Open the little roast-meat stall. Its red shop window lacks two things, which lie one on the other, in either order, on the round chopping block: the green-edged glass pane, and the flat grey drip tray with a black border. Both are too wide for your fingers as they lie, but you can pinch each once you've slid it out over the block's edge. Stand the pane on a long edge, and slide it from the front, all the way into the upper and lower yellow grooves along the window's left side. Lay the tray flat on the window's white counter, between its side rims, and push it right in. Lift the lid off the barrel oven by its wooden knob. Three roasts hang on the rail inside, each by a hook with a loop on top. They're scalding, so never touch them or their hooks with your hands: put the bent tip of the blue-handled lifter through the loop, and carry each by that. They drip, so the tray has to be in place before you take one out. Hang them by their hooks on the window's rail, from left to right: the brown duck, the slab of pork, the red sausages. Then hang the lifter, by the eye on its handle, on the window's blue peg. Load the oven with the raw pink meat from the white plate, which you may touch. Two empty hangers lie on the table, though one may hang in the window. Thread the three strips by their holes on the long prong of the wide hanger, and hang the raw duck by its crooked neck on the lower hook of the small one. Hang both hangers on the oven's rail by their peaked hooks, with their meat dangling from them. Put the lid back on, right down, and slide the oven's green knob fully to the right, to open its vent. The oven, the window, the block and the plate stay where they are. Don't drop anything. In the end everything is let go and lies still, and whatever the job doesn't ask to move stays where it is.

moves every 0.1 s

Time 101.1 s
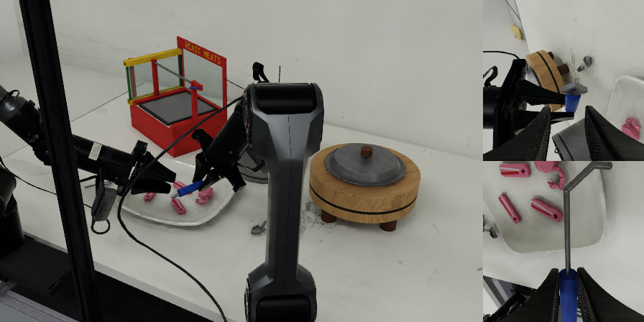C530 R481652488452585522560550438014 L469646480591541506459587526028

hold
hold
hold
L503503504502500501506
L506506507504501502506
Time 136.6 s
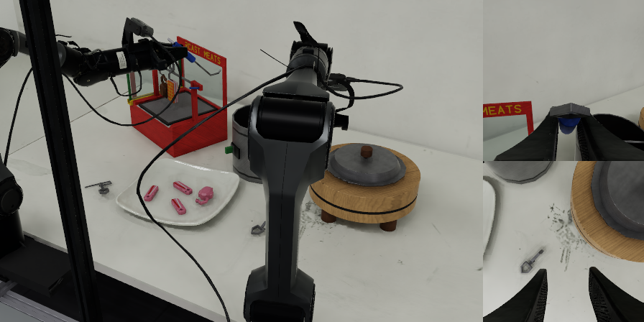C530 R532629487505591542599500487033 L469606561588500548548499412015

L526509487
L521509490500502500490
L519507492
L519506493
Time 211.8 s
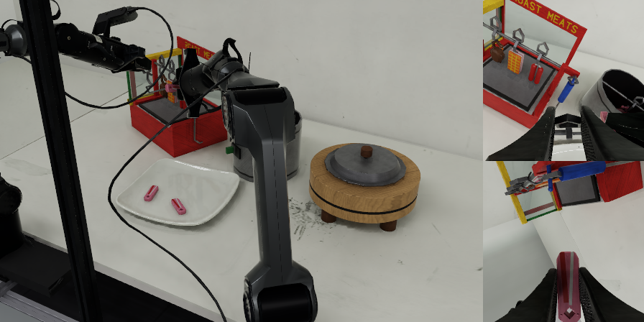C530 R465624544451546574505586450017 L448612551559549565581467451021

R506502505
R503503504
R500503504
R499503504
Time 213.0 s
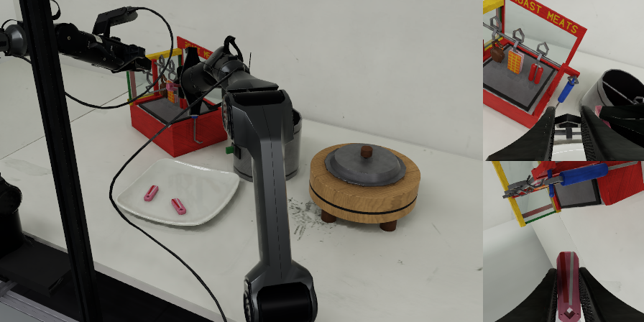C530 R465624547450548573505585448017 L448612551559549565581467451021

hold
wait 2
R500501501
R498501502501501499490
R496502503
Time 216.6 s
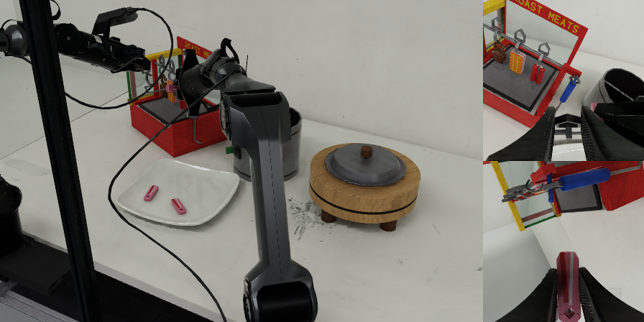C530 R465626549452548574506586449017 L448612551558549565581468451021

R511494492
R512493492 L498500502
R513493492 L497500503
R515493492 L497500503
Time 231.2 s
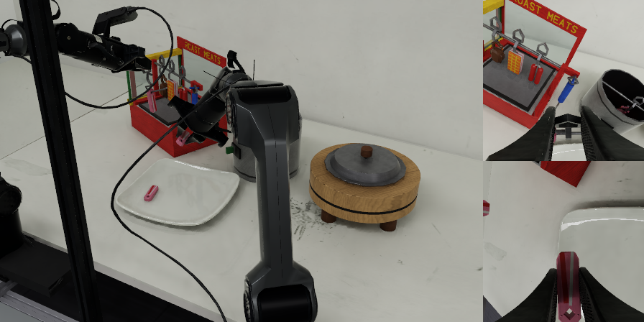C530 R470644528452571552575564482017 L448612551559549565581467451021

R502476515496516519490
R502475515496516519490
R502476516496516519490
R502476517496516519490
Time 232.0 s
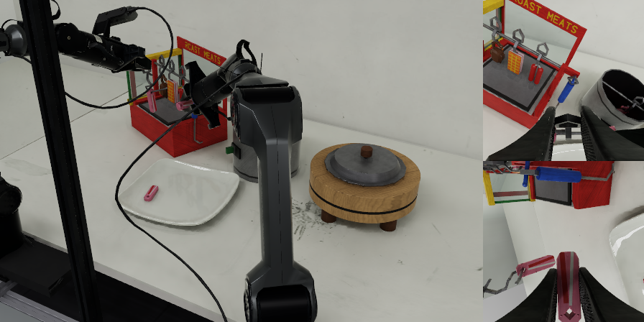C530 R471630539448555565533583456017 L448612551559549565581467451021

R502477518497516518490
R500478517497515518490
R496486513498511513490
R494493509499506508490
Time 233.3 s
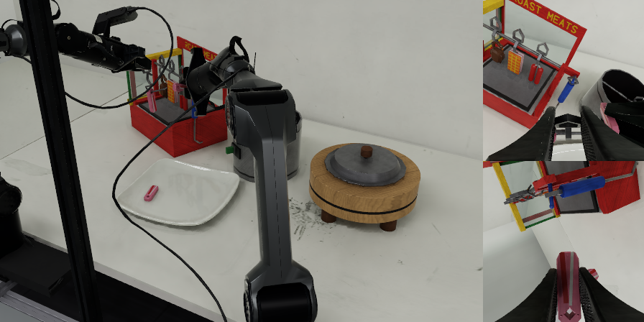C530 R468625547451548573507585448017 L448612551559549565581467451021

R496498499
R497498499
R499498500
hold
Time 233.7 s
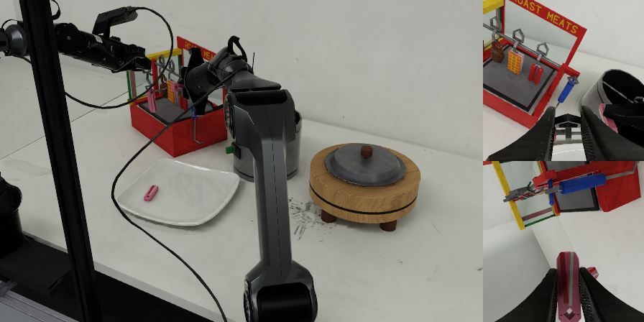C530 R468625547451548573507585449017 L448612551559549565581467451021

hold
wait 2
R497500500500500501490
R494501500
R492502500499500502490
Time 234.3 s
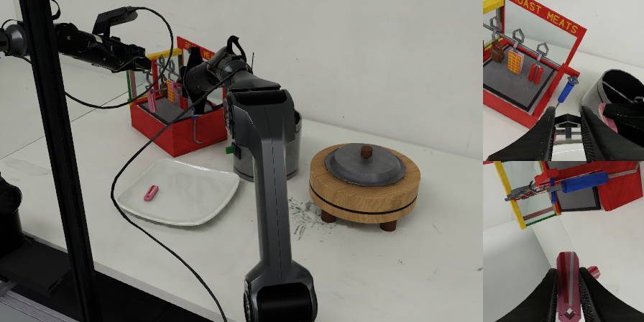C530 R467624547451547573507586449017 L448612551559549565581467451021

R491503500
R492504501
R494504503
R495504503
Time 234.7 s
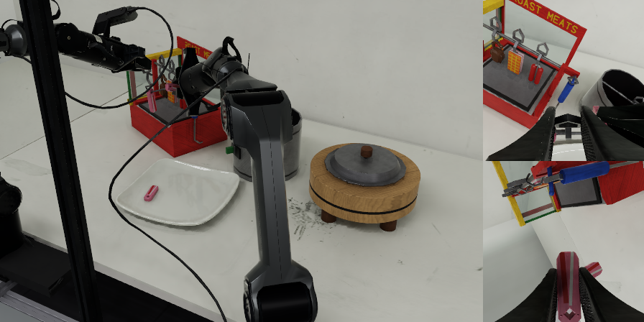C530 R464625547450547573506585448017 L448612551559549565581467451021

R495505503
R495505503
R494504503
R494505503
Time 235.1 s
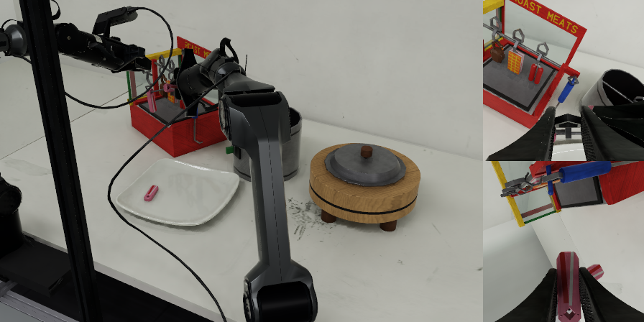C530 R463626548451547573506585448017 L448612551559549565581467451021

R493505503
R495504502
R497502501
R498501500
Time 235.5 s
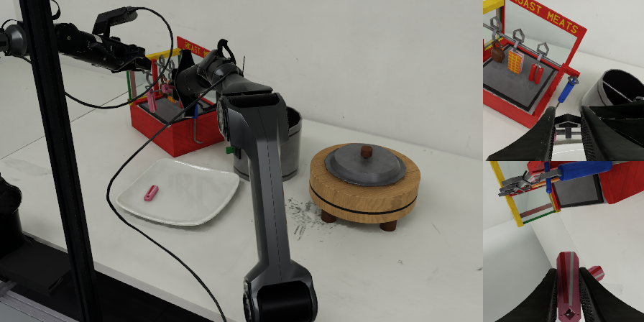C530 R462626549451547573506585448017 L448612551559549565581467451021

R498502499
R498502499
R498502499
R499501499
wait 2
R494504504
R489506508
R485507510
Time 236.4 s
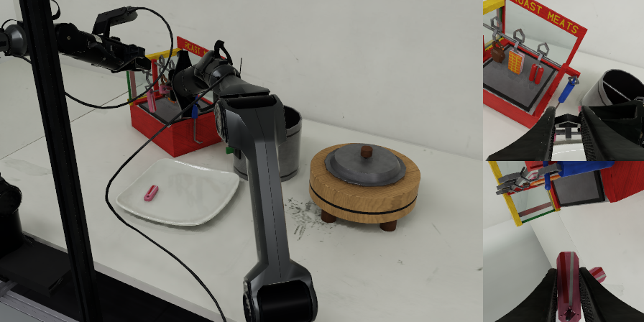C530 R460628551450547573506585448017 L448612551559549565581467451021

R484507510
R491505506499500501514
R496502503499500501514
R500501501499500500512
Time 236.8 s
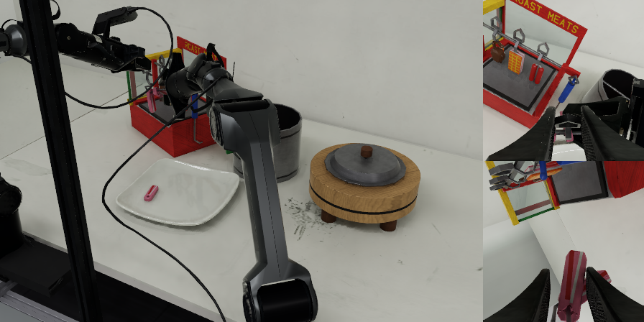C530 R456629553450547573506585448029 L448612551559549565581467451021

hold
hold
hold
hold
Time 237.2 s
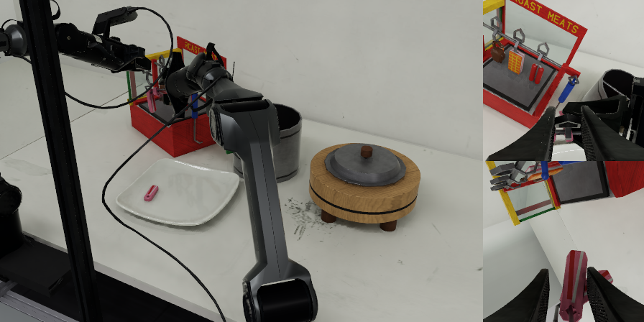C530 R456629553450547573505585448030 L448612551559549565581467451021

R509494489
R518487479
R519486479
R519482475501498494500
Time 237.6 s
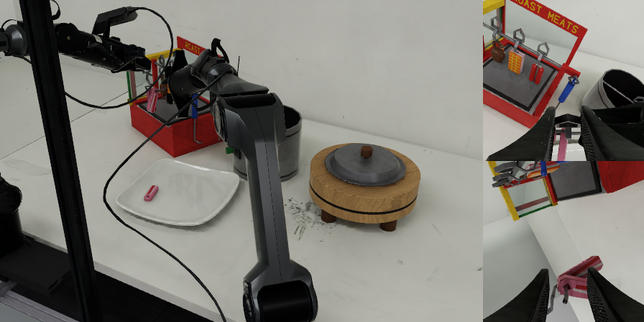C530 R459626547450548572507585447030 L448612551559549565581467451021

R518483470500496490500
R517485465498494487500
R516485461497493485500
R516486460497492484500
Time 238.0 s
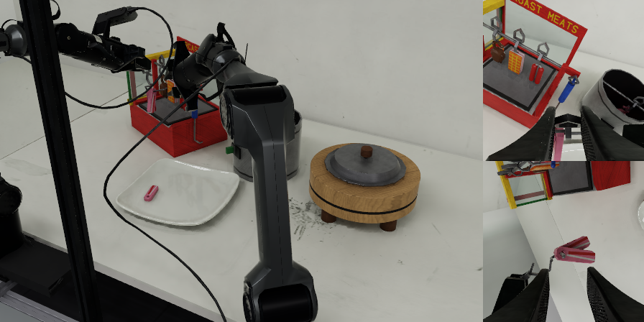C530 R463619536452555568522583448030 L448612551558549565581467451021

R514489462497493485500
R512493462497492482500
R512497461496491480500
R508504462496490478500
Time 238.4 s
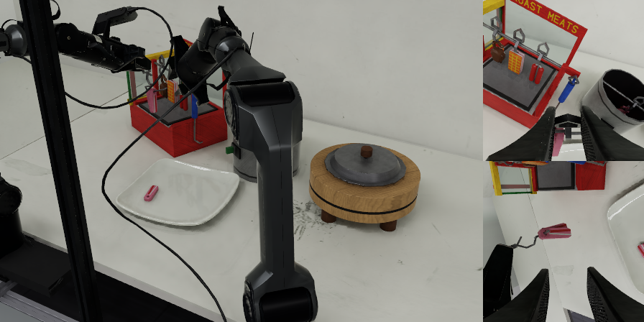C530 R467614525457566562542575449030 L448612551559549565581467451021

R505510465496489477500
R501518471496489476500
R499523474495488476500
R497527478496488476500
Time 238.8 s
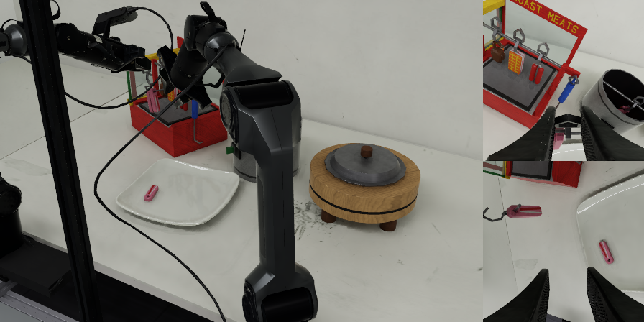C530 R467618516468577554565560453030 L448612551559549565581467451021

R496529480496488476500
R494535485496488476500
R492540489496488476500
R488546495496489478500
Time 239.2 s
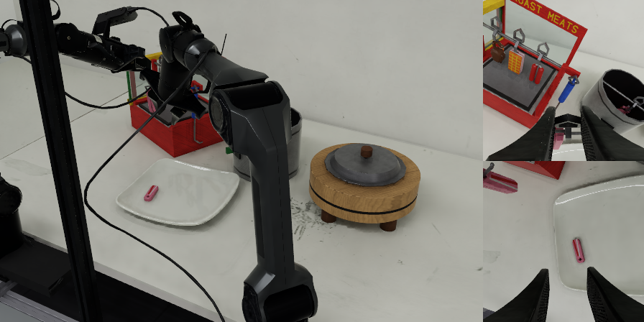C530 R464627512481585549583541462030 L448612551559549565581467451021

R486548499496490479500
R489539500497493484500
R488536503497494486500
R487535506498494487500
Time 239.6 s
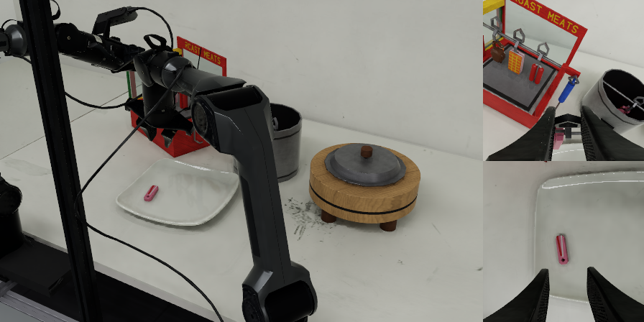C530 R459640512492589544592523469030 L448612551559549565581467451021

R484537508498494487500
R483540509498494487495
R483539509499494488495
R486535508499495489500
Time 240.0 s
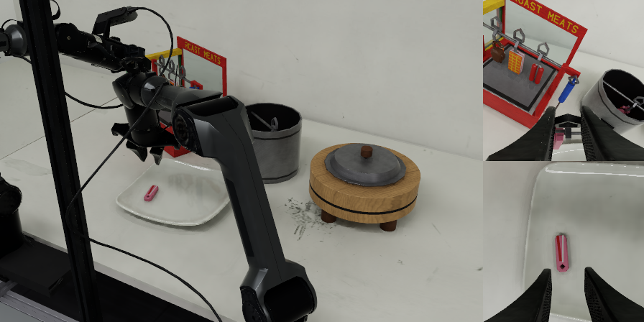C530 R453653515501591542597510476026 L448612551559549565581467451021

R489528507499496491500
R493523505499498493500
R496519503500499496500
R499517501
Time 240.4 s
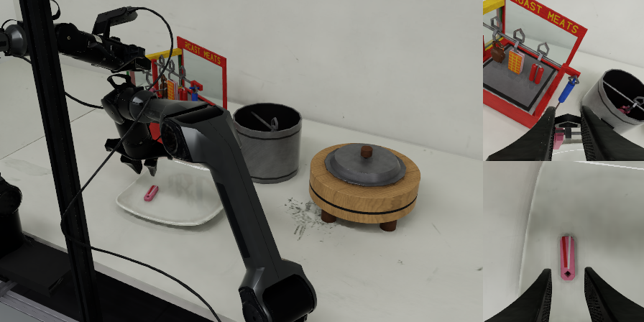C530 R450661516506591542598503479026 L448612551559549565581467451021

R499514501500500498500
R499514501
R499514500
R498512501
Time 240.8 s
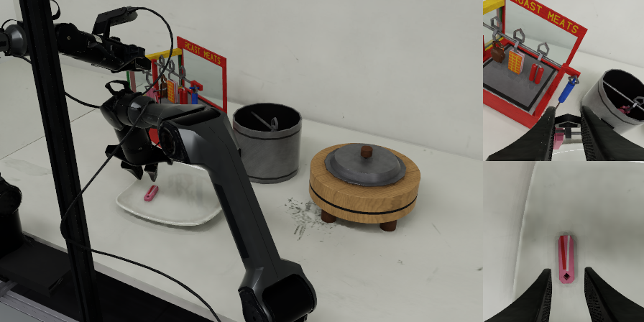C530 R450664517508591541598501479026 L448612551559549565581467451021

R498512501500499499500
R498513500
R499510500
R499506500
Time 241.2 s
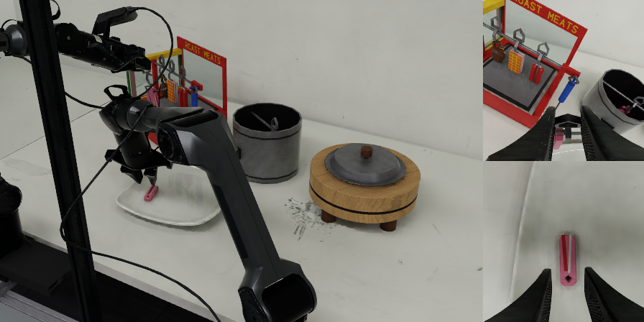C530 R450666517508591541598500479026 L448612551559549565581467451021

R499504500
R499503500
R500503500
R500503500
R500504500
R500503499
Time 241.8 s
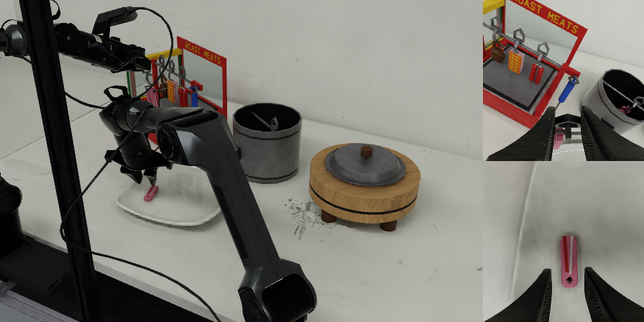C530 R449667517508591541598501480026 L448612551559549565581467451021

R500502499
hold
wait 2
R503509506
R506518512
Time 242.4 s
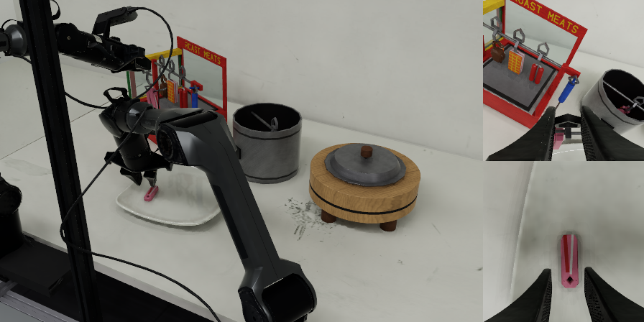C530 R449669517508591541598500480026 L448612551559549565581467451021

R506522514
R507521515501501500500
R505513513
R503507512
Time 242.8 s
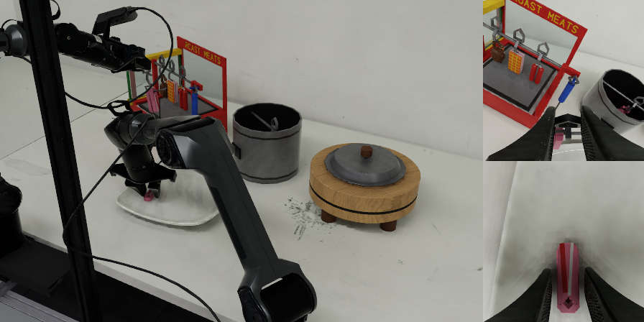C530 R450677519509591540598499480026 L448612551559549565581467451021

R502501509502501501494
R502498507502501501495
R503497506
R503497505
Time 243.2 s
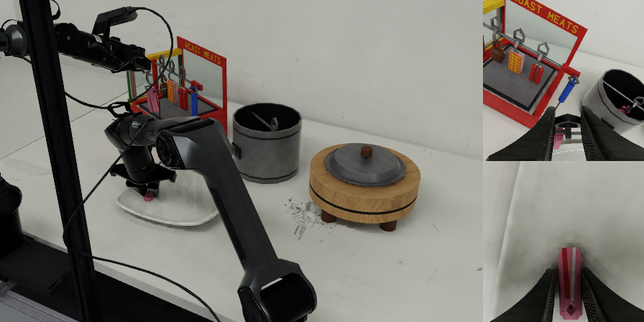C530 R450677520508591541598500481021 L448612551559549565581467451021

R503498505
R503498505
R503498504501501501478
R502498503501501501478
R500498501500500500483
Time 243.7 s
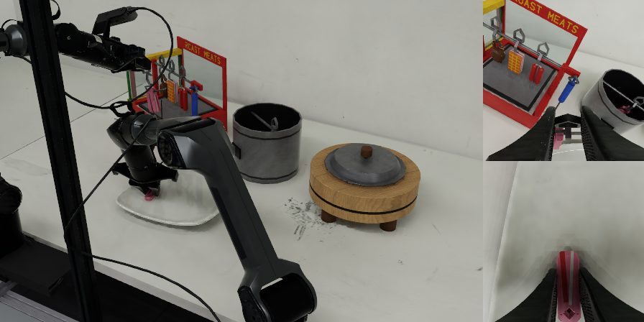C530 R451677522508590542598500479017 L448612551559549565581467451021

R499498500500500500484
R499498500500500500484
R500487498
R501475498
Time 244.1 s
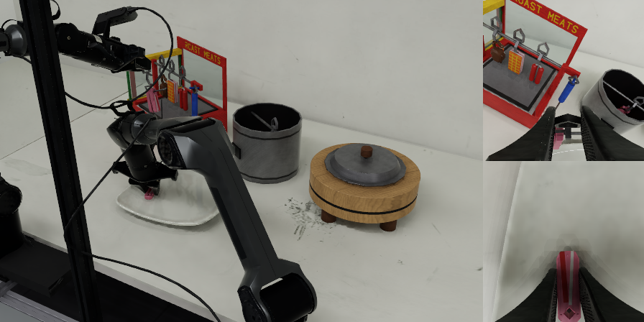C530 R451676522508590542598501479017 L448612551559549565581467451021

R506467500500502505490
R510463502501504510490
R516465505502507517490
R520470506502509520490
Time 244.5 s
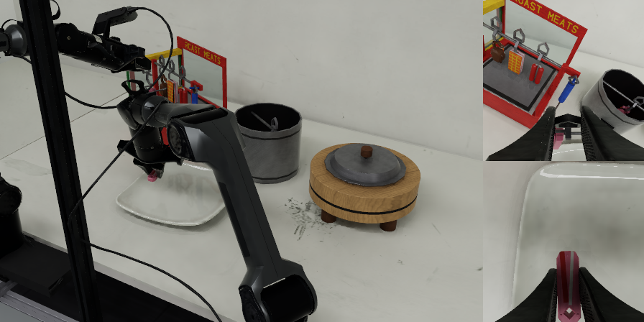C530 R455665524501590544595513473017 L448612551559549565581467451021

R519472508502510522490
R517472509503510522490
R515470509504509522490
R514470510504509522490
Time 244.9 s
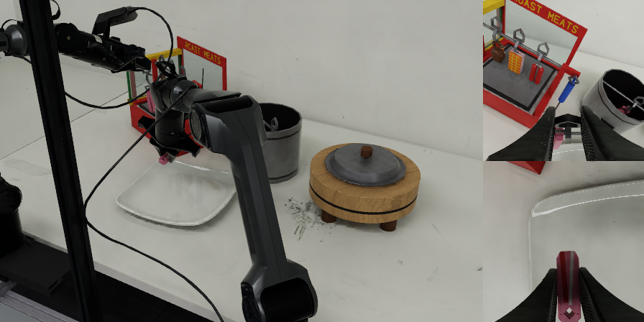C530 R461657527487587547587533463017 L448612551559549565581467451021

R512469511504509523490
R511469511504510523490
R511469512504510523490
R511469512504510522490
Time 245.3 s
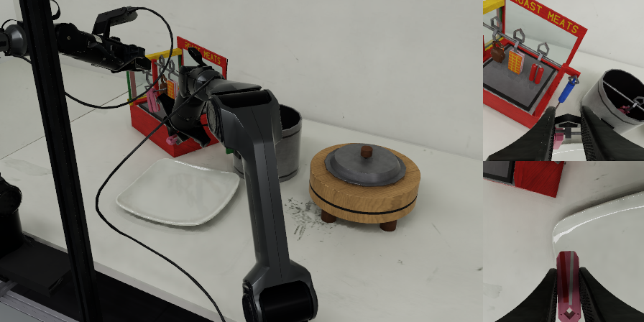C530 R466646532471579554568556453017 L448612551559549565581467451021

R510469512504510522490
R510468512504510522490
R509467514505510523490
R508466515505510523490
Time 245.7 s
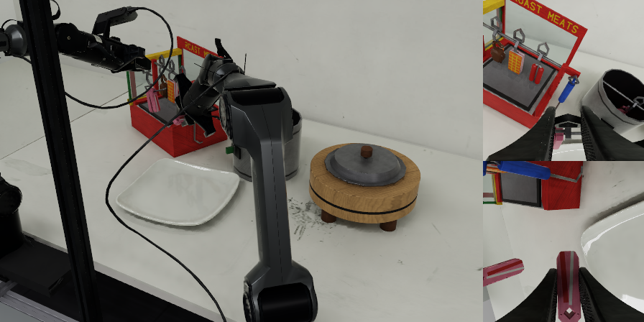C530 R469637536460569561546572448017 L448612551559549565581467451021

R507466515505510523490
R506466515505510522490
R504466517505510522490
R503466518505510521490
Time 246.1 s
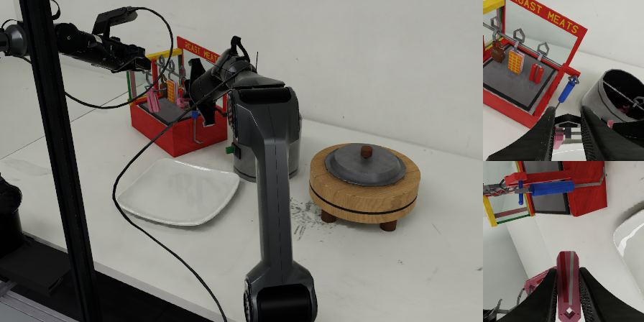C530 R471629541453556568521582446017 L448612551559549565581467451021

R498474515505507515490
R495485511503504509490
R493494508502502505490
R492498507501502503490
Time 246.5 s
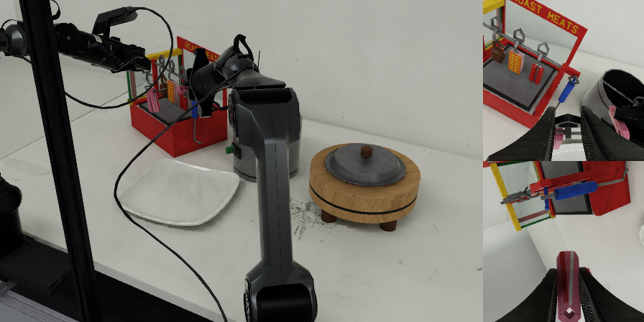C530 R471625545452550572510585448017 L448612551559549565581467451021

R490498507501502503490
R488497506501501503490
R490497504
R494497502
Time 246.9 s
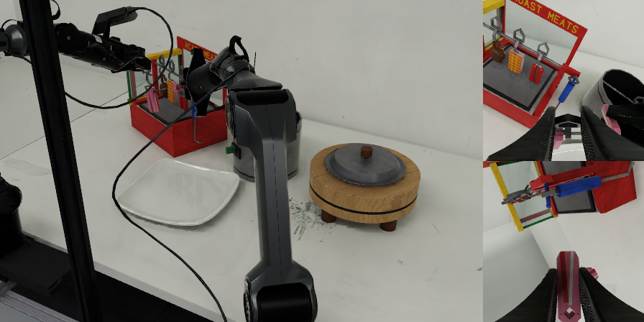C530 R469625546452549572507585447017 L448612551559549565581467451021

R496496502
R497497501
R496497501
R496497501
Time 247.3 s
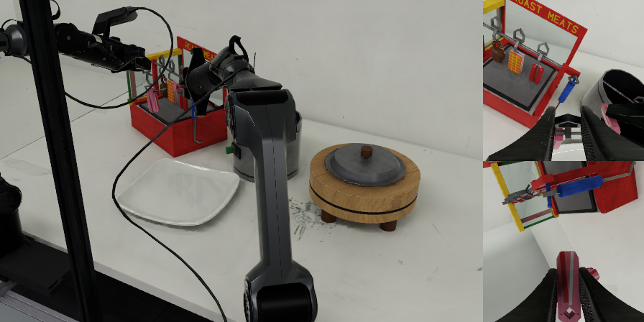C530 R468625547452549573507585448017 L448612551559549565581467451021

R497498500
R498498500
hold
hold
